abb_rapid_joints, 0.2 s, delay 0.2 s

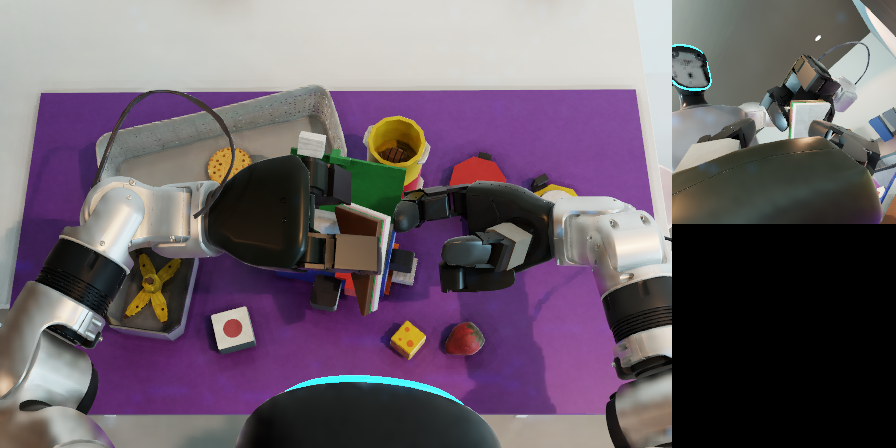R joints -41 -32 27 32 46 49 59, 276 -37 180, -34 73 60, 57 67 -49, 50, tips -32 53 137, -33 111 128, -56 41 57. L joints -40 42 -33 18 60 -65 45, 249 15 182, 3 -73 -69, -26 -67 70, 27, tips 2 66 131, 5 100 134, 44 42 57. Camera 13 6 855, 37 4 -93, 8 -100 -1
T_ROB_R: MoveAbsJ [-40.9,-32.4,27.5,31.5,45.9,48.8,58.6], vmax, fine, tool0;
T_ROB_R: g_MoveTo 50.1;
T_ROB_R: Set_thumb [-31.5,52.8,136.7];
T_ROB_R: Set_index [-32.7,111.4,128.3];
T_ROB_R: Set_middle [-56.4,40.5,56.8];
T_ROB_L: MoveAbsJ [-40.2,41.8,-32.8,17.6,60.3,-64.6,44.7], vmax, fine, tool0;
T_ROB_L: g_MoveTo 27.1;
T_ROB_L: Set_thumb [2.1,65.6,131.5];
T_ROB_L: Set_index [4.7,99.9,134.3];
T_ROB_L: Set_middle [43.5,42.3,57.2];

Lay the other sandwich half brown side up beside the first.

T_ROB_R: MoveAbsJ [-40.1,-45.6,27.0,16.3,39.2,46.8,52.8], vmax, fine, tool0;
T_ROB_R: g_MoveTo 55.8;
T_ROB_R: Set_index [-32.5,110.8,128.3];
T_ROB_L: MoveAbsJ [-19.2,41.9,-27.4,-3.0,37.8,-31.9,16.8], vmax, fine, tool0;
T_ROB_L: g_MoveTo 0.0;
T_ROB_L: Set_index [4.7,100.0,134.3];
